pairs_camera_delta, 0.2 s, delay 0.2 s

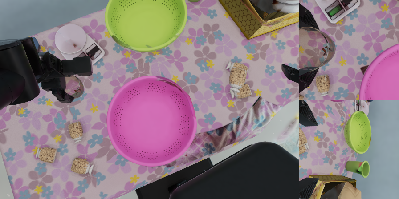R 438 -147 691, -56 -48 68, 71 -70 9, 103. L -285 -44 785, 0 18 98, 13 97 -18, 78. Camera 951, 0 -18 -98

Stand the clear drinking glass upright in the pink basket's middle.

L: position x=+5 y=-1 z=-16 rotation rx=+0.1 ry=-0.1 rz=-0.1 grip=-11
